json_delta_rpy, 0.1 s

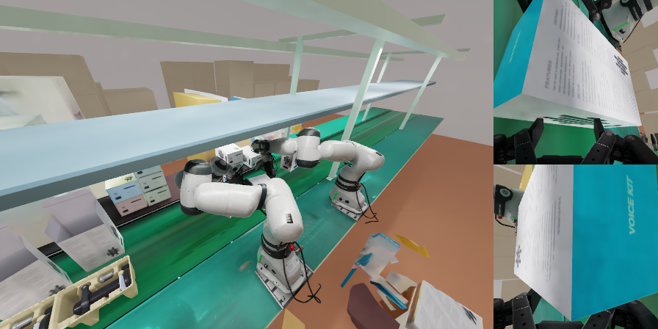R 359 -27 60, -74 42 -53, 54 -11 -84, 71. L 389 131 57, -71 -44 -54, -65 13 75, 70. Camera -245 678 790, 67 -52 -53, -61 -79 1

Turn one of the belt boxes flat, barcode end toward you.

{"right": {"position": {"x": -0.2, "y": -0.1, "z": -2.4}, "rotation": {"roll": -0.1, "pitch": -0.2, "yaw": -0.1}}, "left": {"position": {"x": 0.1, "y": -0.4, "z": -2.2}, "rotation": {"roll": -0.1, "pitch": -0.1, "yaw": -0.1}}}
